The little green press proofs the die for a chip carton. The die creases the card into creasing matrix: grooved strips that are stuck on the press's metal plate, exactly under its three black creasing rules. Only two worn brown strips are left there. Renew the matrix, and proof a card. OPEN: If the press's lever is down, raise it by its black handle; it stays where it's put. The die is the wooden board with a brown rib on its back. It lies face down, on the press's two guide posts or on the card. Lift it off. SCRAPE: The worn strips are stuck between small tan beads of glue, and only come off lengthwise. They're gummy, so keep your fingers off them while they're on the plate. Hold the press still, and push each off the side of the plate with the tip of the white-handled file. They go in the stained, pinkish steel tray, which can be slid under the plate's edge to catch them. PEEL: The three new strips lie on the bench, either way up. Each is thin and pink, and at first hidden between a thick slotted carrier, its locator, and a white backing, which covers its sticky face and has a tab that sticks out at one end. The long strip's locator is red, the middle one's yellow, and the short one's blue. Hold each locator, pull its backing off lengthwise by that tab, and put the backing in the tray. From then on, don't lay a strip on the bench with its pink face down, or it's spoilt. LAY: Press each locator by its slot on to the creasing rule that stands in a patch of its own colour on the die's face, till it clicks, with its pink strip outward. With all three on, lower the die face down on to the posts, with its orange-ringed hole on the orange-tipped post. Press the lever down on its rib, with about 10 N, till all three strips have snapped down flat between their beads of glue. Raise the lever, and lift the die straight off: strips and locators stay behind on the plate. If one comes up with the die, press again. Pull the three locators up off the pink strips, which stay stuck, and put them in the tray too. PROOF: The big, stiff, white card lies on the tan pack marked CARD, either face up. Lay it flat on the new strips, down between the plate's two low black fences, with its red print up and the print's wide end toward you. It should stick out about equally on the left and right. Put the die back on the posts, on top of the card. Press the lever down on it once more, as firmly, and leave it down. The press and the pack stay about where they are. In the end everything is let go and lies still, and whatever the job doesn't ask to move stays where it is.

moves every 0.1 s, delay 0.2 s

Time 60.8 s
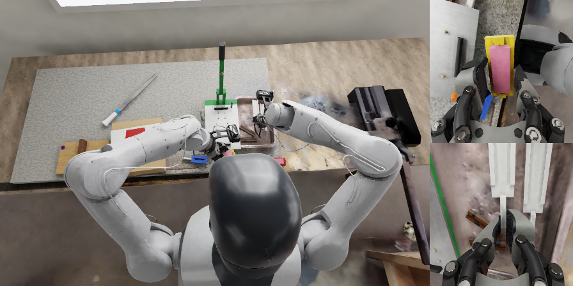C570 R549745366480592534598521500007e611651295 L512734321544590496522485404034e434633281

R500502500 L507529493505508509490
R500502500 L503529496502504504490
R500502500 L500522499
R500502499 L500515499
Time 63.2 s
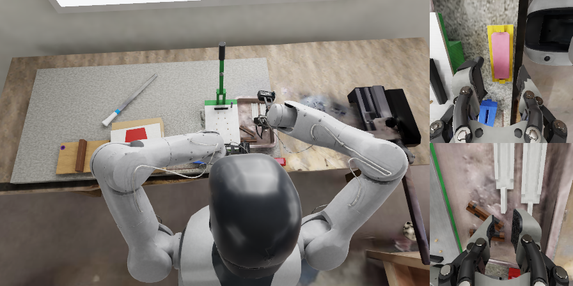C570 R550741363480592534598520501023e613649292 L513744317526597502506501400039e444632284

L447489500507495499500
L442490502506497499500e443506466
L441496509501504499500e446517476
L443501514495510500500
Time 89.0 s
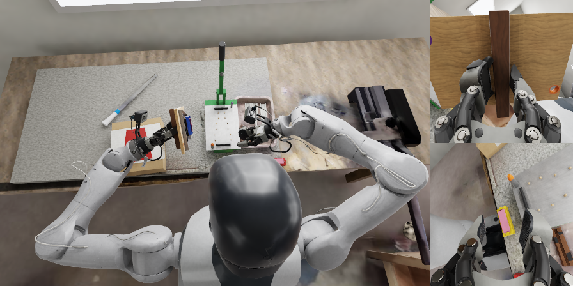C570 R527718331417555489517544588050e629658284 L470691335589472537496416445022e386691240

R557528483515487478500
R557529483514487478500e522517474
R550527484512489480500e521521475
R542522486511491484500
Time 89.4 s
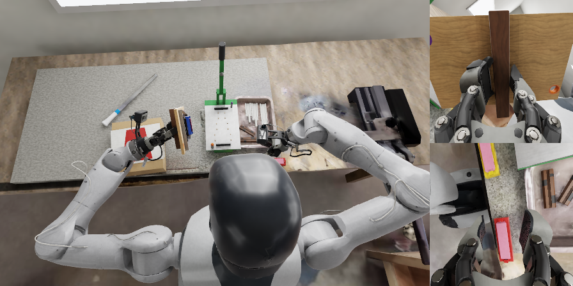C570 R552731325445583491508516598050e637659273 L470691335589472537496416445022e386691240

R529515490508494490500
R517510493505496494500
R508505496502498497500
R501501498
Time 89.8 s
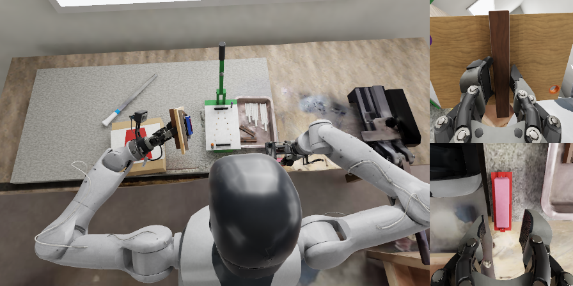C570 R568740320465594498498501600050e643665266 L470691335589472537496416445022e386691240

hold
hold
R496512500
R491525501
R491528498
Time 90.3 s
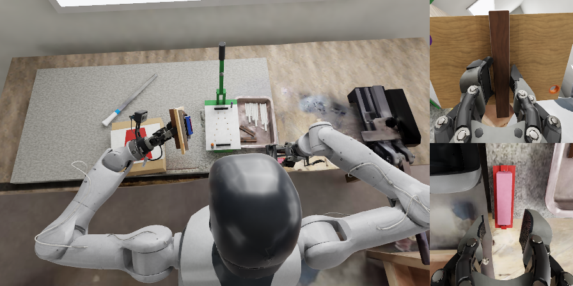C570 R569741320466594499497500600050e643666266 L470691335589472537496416445022e386691240

R492524497
R496513497499500500471
R499505497499500500471
R500501499500500500482
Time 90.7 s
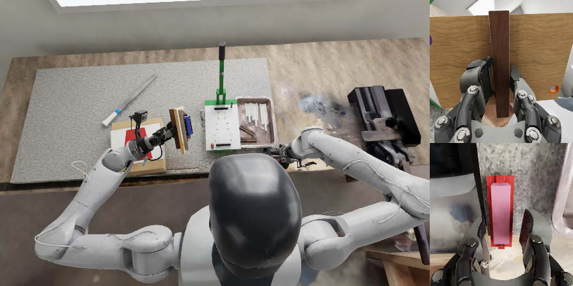C570 R566750320466594499497500600044e642667270 L470691335589472537496416445022e386691240

R500501500500500500488
R500501500500501500488
R501501500500501500488
hold
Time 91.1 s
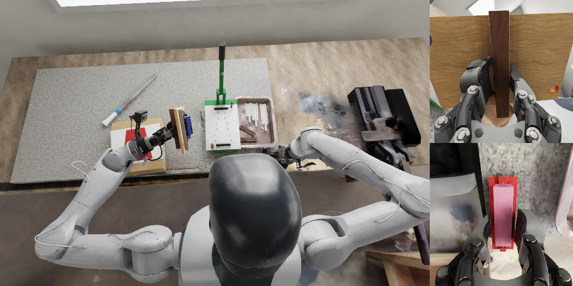C570 R565750320466594499498500600033e642667270 L470691335589472537496416445022e386691240

hold
hold
hold
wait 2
R500489499
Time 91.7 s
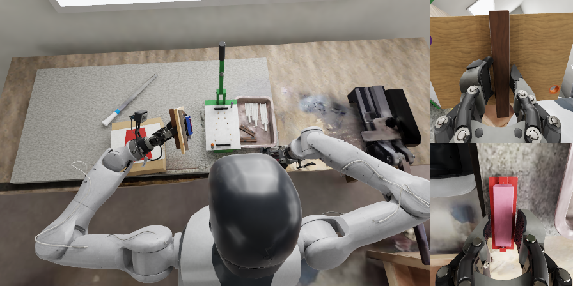C570 R565750320466594499498500600033e642667270 L470691335589472537496416445022e386691240

R500478499
R490467504498502505490
R481463506496504509490
R468457510492509515490
R457452510488512521490
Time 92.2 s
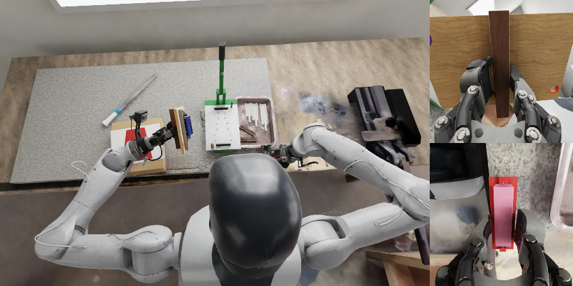C570 R563742319462592495500505600033e641664269 L470691335589472537496416445022e386691240

R454450512487513523490
R453451511486513523490
R452453511485513524490
R451454511484513524490e494503514
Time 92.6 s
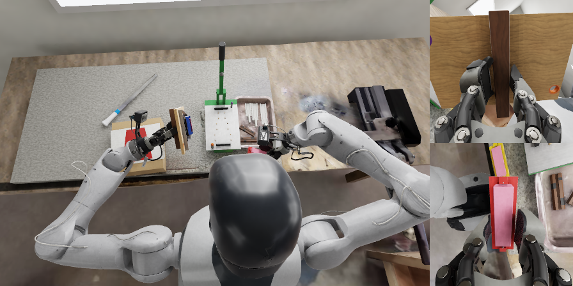C570 R545722321434574488513527595033e638660272 L470691335589472537496416445022e386691240

R450456510484514525490e495506514
R448456509484514526490
R447459506483513526490
R445460506483513526490
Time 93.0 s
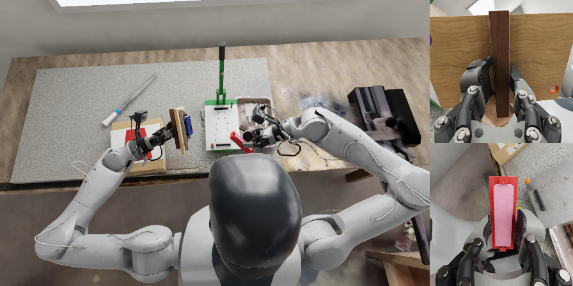C570 R524702326409542491517555582033e635660277 L470691335589472537496416445022e386691240

R445462505482513526490
R445463504482513526490
R451475500487509519490
R456484495491505513490
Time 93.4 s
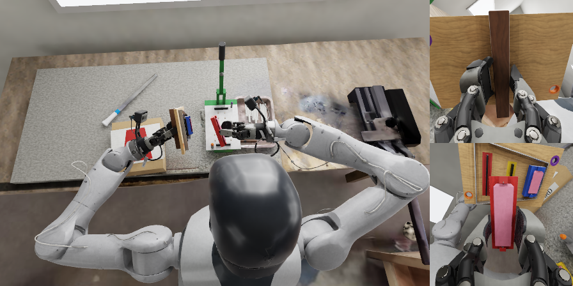C570 R502684331400502507506579562033e629661285 L470691335589472537496416445022e386691240

R467492495495502507490
R475498493
R487499498
R495498500
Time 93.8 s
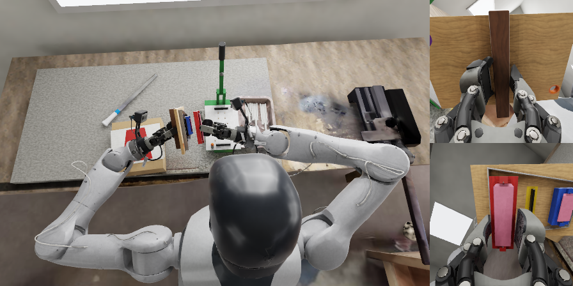C570 R487678330402487516497585552033e620661294 L470691335589472537496416445022e386691240

R499498501
R499497501
R499497501
R499498501
R499498501
R499498501
R499497501
R499497501
R499498501
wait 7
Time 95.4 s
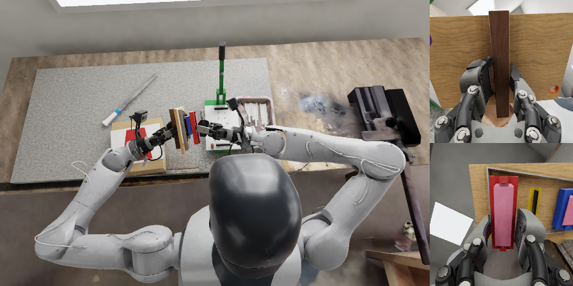C570 R485678329402487515497585552033e618660296 L470691335589472537496416445022e386691240

R494501499
R487502499502499500490
R486502497
R489501498
R489501498500499500507
R487501498
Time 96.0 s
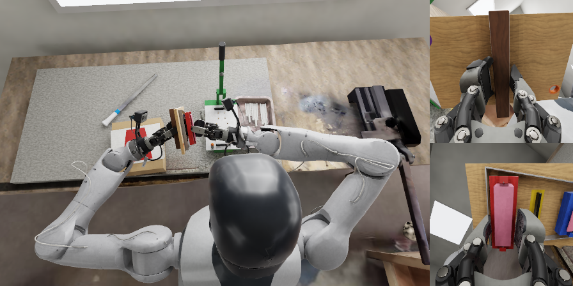C570 R481678329402486514496585553033e614660298 L470691335589472537496416445022e386691240

R487501497
R487501495 L502501498
R492501497 L502501498
R496501496 L504500497
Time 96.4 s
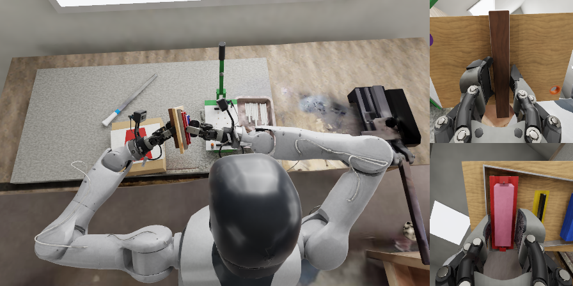C570 R477678329402486515496584553033e610660300 L469691336588472538496416445022e386691240

R498502496 L504500497
R498502497 L504500497
R498502497 L504500496
R498502497 L504500496
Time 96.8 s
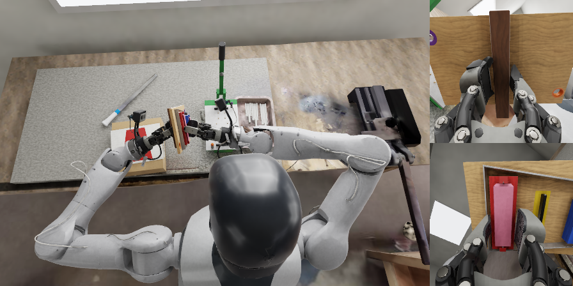C570 R476678329402486515496584553033e609659301 L468691336588472538497416445022e386691240

R498502497 L504500497
R498502497 L504500496
R498502497 L504500496
R498502497 L504500496
R498502497 L504500496
R498502497 L504500496
R498502497 L504500496
R499501499500499499514 L504500496
R500500500500499499509 L504500496
L502500498
R501499501
R512497502
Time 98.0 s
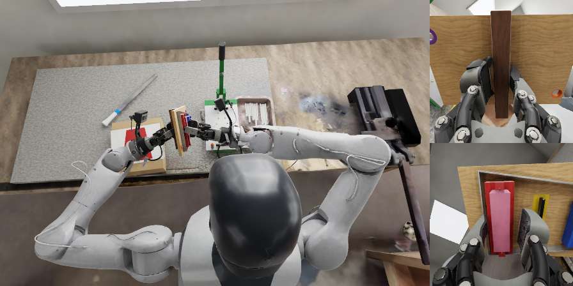C570 R475678329402487514496585553043e610659301 L470691335589472537496417445022e386691240

R524496503
R532501503502499497507
R534507501505497493507
R530517498510493487505
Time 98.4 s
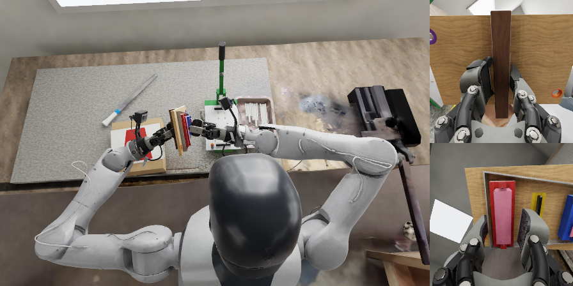C570 R481677329402488512496584554044e614659298 L470691335589472537496416445022e386691240

R524525496513491482500
R524533495517488476500
R526538492520485473500
R527541493521485472500
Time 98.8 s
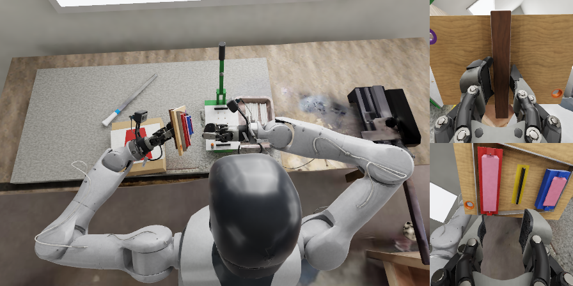C570 R492687326400510498506574566049e621657292 L469691335589472537496416445022e386691240

R526545491520485471500
R526548490520485471500
R526550490520484471500
R526554488520483471500e483487503
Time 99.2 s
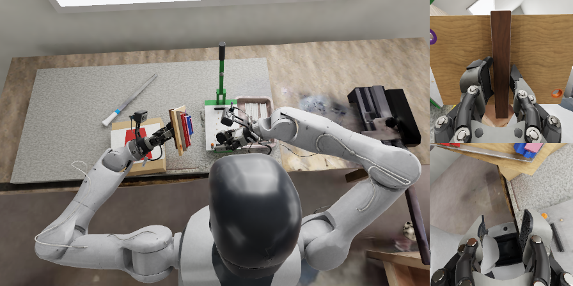C570 R503706322415551486514546588049e618650289 L469691335589472537496416445022e386691240

R526557487520483471500e480488505
R521550486516485475500
R519545487514487477500
R515531491510491484500
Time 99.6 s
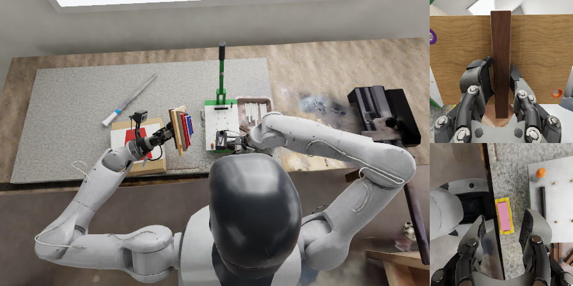C570 R514729319447584491504513599049e611645290 L469691335589472537496416445022e386691240

R510520493506494490500
R506509498503498495500
R503503498
hold
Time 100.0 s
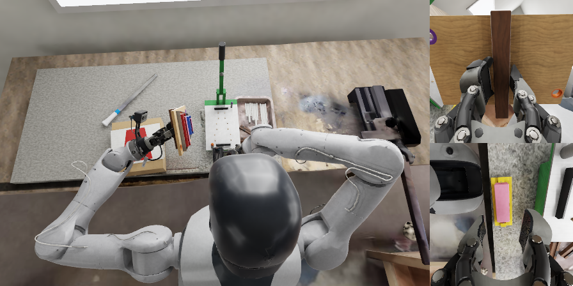C570 R519740316465594498494500600049e604641291 L469691335589472537496416445022e386691240

hold
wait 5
R497513500500498500500
R493525500500496500500
R493528499
